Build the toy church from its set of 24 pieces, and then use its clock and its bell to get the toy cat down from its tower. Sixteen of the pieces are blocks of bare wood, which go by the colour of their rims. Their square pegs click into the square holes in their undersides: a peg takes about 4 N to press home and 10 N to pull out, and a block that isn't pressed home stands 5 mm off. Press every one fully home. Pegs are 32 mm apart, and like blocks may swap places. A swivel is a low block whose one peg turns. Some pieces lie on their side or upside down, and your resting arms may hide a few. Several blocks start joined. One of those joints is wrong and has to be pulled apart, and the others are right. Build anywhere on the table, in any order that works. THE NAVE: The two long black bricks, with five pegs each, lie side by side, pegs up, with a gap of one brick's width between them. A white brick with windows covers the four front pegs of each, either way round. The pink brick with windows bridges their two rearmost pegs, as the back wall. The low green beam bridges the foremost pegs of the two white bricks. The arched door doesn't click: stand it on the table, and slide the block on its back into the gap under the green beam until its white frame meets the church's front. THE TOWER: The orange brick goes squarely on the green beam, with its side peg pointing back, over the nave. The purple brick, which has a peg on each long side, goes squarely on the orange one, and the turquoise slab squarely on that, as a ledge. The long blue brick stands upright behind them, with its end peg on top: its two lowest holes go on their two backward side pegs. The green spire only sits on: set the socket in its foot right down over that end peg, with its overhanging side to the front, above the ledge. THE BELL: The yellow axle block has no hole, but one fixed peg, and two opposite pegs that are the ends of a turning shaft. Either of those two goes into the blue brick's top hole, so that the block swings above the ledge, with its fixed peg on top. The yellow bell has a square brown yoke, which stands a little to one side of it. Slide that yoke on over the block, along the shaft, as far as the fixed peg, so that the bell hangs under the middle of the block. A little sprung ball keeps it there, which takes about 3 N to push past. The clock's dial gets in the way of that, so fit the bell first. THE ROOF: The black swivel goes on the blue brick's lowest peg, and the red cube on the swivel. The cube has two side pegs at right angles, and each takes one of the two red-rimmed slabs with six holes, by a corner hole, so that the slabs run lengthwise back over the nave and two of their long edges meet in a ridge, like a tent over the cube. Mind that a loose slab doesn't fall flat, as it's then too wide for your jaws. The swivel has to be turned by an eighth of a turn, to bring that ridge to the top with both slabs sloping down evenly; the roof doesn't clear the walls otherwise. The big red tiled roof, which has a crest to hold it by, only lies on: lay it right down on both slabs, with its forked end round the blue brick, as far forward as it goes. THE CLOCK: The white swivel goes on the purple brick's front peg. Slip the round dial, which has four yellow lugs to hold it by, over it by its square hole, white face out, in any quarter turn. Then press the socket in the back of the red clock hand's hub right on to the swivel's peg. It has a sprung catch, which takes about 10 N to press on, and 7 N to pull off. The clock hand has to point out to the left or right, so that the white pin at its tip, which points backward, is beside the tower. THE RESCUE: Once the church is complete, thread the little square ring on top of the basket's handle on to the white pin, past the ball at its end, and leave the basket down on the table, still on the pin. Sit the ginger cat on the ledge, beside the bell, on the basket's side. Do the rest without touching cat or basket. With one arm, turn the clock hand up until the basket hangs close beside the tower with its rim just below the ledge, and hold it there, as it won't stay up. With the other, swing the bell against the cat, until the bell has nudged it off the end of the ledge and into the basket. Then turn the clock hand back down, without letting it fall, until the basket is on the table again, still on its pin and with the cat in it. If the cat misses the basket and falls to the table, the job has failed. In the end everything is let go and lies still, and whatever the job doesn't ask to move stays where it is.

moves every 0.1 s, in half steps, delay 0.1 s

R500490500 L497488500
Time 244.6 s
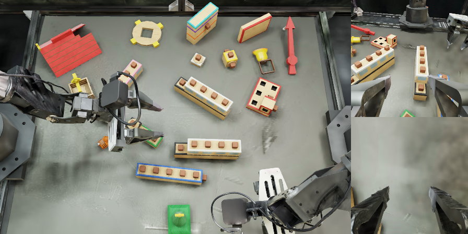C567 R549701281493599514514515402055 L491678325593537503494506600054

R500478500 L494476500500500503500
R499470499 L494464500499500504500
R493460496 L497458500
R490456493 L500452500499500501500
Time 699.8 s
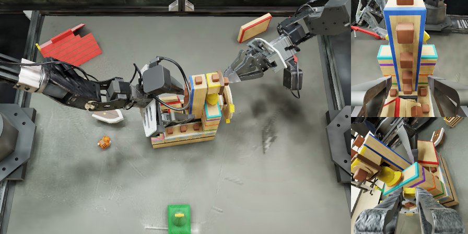C567 R525669346420535452488570570016 L508675335589544514485499599052

R494500500 L508504509
R494500500 L511502509
R496500499 L508502509
L504500507
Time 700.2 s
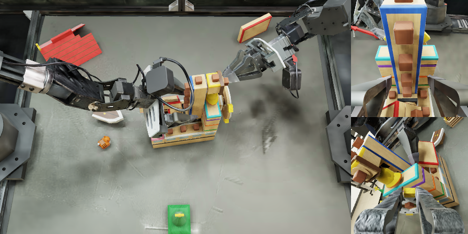C567 R525669346420535452488570570016 L510676335589544513485499599052

L503498509
L501496507
L500496508
L501496507
L501496504
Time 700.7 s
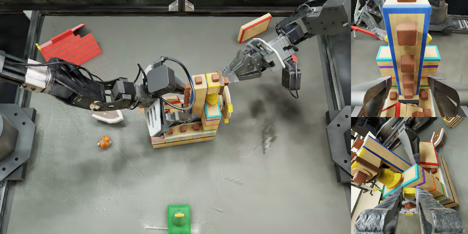C567 R524669346420535452488570570016 L510676335589544514485499599052

hold
hold
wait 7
L499500499500500500460
L500500500500500500460
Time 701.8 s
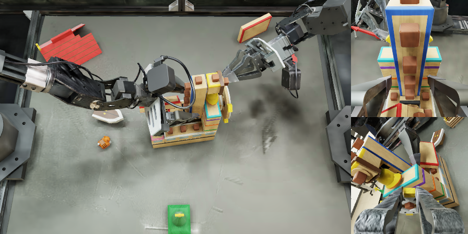C567 R524669346420535452488570570016 L510676336589544514484500599045

L500500500500500500462
L499502499501500501470
L499500499500500500470
L500500500500500500470
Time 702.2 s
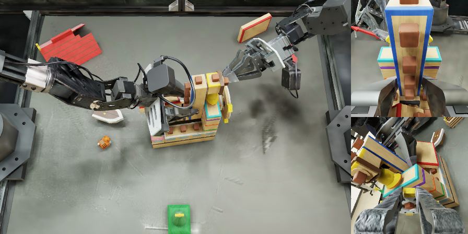C567 R524669346420535452488570570016 L510676336589543514484500599031

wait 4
R499502499
R497500500
R497502497
R494498500
R494498497
R494498500
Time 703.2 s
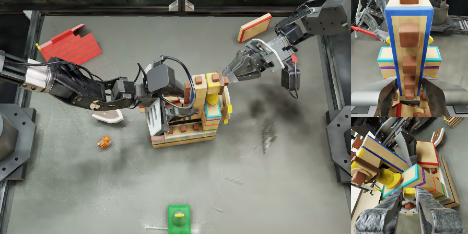C567 R524669346420536451489570570016 L510676336589544514484499599031

R494498500
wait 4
R497498500
R496500501
R496500501
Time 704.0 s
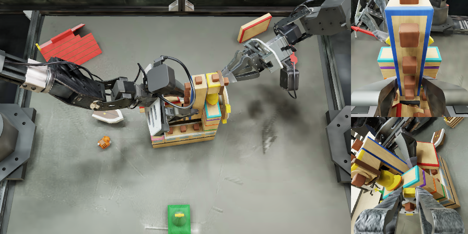C567 R523669346420535451488570570016 L510676336589544514484500599031

R496498501
R494496500
R497498500
hold
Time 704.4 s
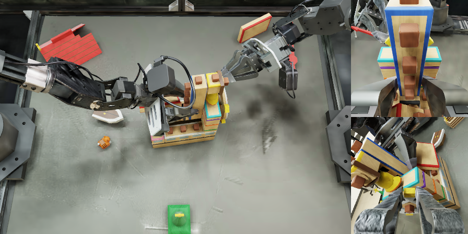C567 R523669346420536451489570570016 L510676336589544514484500599031

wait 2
R497498500
R494500500
R493500499
R492502500
R490500498
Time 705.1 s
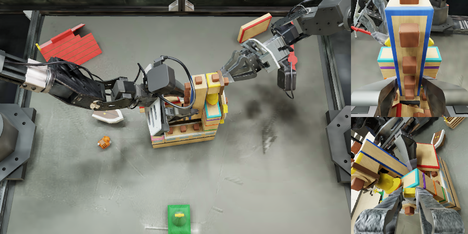C567 R522669346420536451488570570016 L510676336589544514484500599031

R490498498
R494500500
hold
hold
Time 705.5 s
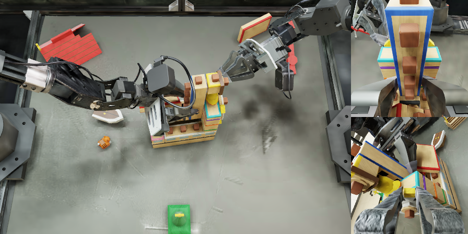C567 R520669346420536452489570570016 L510676336589544514484500599031

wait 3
R500498500499498501516
R500500500500500500516
R500500500500500500513
hold
hold
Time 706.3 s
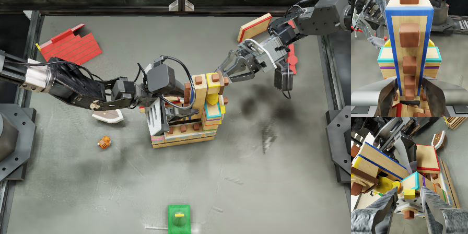C567 R520669346420535451488570570030 L510676336589544514484500599031

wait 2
R510494504
R523490509
R521490510
R525490514
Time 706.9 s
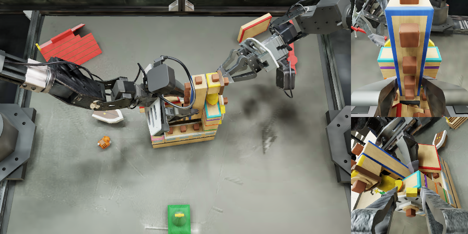C567 R521668346420535451487570570031 L510676336589544514484500599031

R530492513
R534492515
R528496512
R528496512
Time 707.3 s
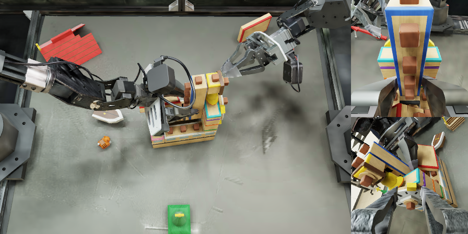C567 R525666349420535451487570571031 L510676336589544514484500599031

R530494510
R534494515
R534492517
R525496512
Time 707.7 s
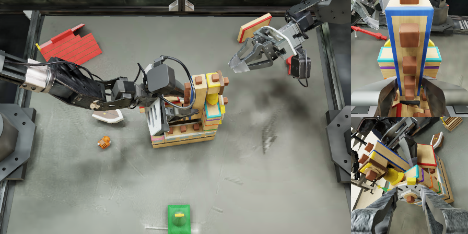C567 R530664351420535451487570571031 L510676336589544514484500599031

R524508502506498494519
R527520493513492493519
R528526492517490492510
R523522495511492494500
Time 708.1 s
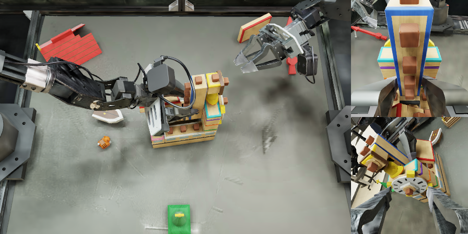C567 R533665351423539450486566574049 L510676336589544514484500599031

R520522495513492493500
R523526492516490493500
R526530489520488492500
R523528492516490493500
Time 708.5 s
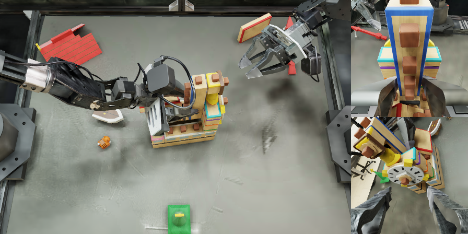C567 R536668350427547450484560579049 L510676336589544514484500599031

R521528490516488493500
R526530489517486492500
R527532488521484490500
R520526489516488493500
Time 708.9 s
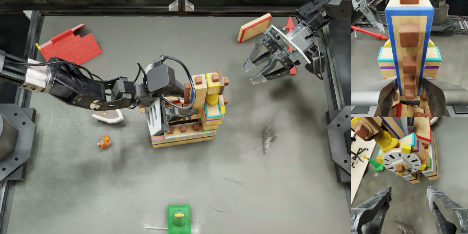C567 R540672350433555451481551584049 L510676336589544514484500599031

R523526489516486493500
R526528489517484492500
R528530492520482492500
R523524492516486493500
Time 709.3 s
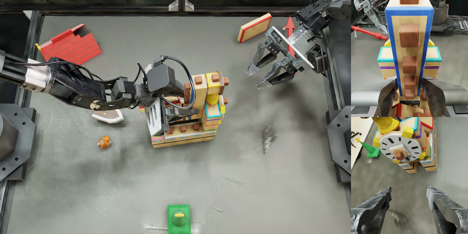C567 R543676349439563452475543587049 L510676336589544514484500599031

R524524493516486493500
R527526493518484493500
R530530496520480492500
R523524495513486493500
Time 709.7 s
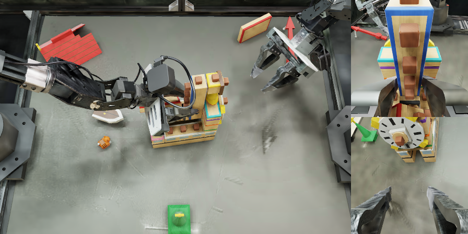C567 R547679349445570454469534589049 L510676336589544514484500599031

R524522496514486495500
R527524499518482493500
R530526499521480493500
R533528499521478490500
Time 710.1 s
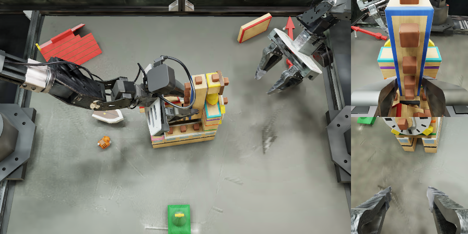C567 R551683349452576457462526589049 L510676336589544514484500599031

R534526503523478492500
R532526505523478492500
R532526507523478492500
R532526507521476490500
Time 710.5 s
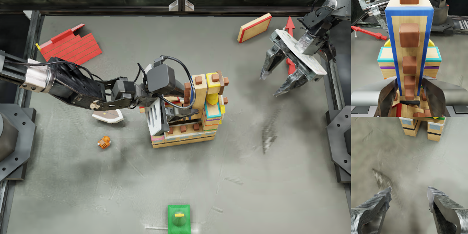C567 R555686351460584462452516586049 L510676336589544514484500599031

R532522507520478492500
R534520509523476492500
R534522512523476492500
R530520510520476492500
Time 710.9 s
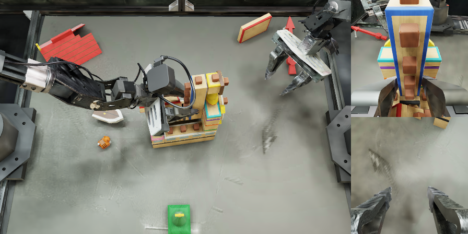C567 R560689353468590469442507581049 L510676336589544514484500599031

R531520512520476492500
R532518513521474490500
R530516513520476492500
R531516515521476490500
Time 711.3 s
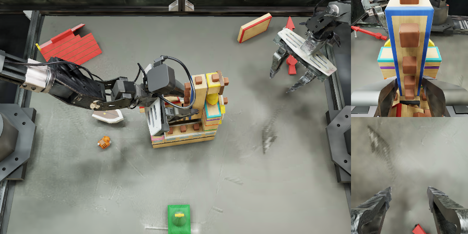C567 R564691355475594477432500573049 L510676336589544514484500599031

R531516517523474492500
R525514517520476492500
R525512517519474490500
R527510522521472490500
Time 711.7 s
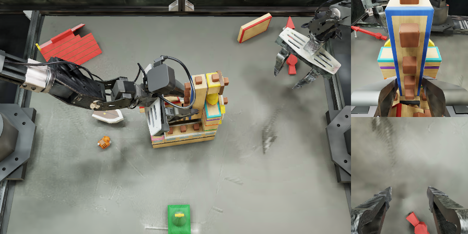C567 R568692359482597486423495563049 L510676336589544514484500599031

R524508519520476492500
R525508520520474492500
R527508522521470490500
R522508520519476490500
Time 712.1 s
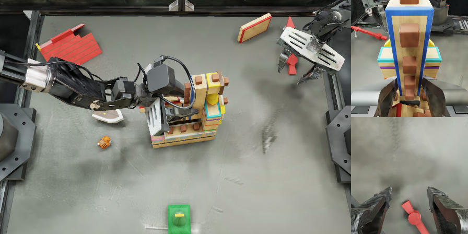C567 R571693362487599495414491550049 L510676336589544514484500599031

R522506523519474490500
R524506524520470489500
R521504521519474490500
R518502524519474490500
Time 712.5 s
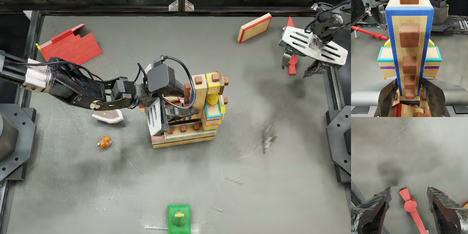C567 R574693367492600505407491536049 L510676336589544514484500599031

R519500526520470489500
R515500521519474490500
R515500521519476490500
R517500523517472489500
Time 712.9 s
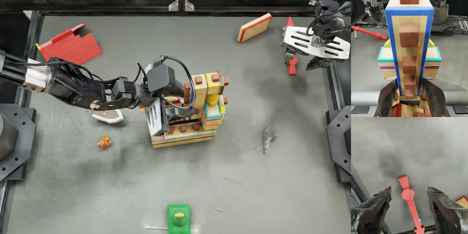C567 R576692371495599515403492522049 L510676336589544514484500599031

R514498523517474489500
R514498520516476490500
R511498520516476490500
R510498521516478490500
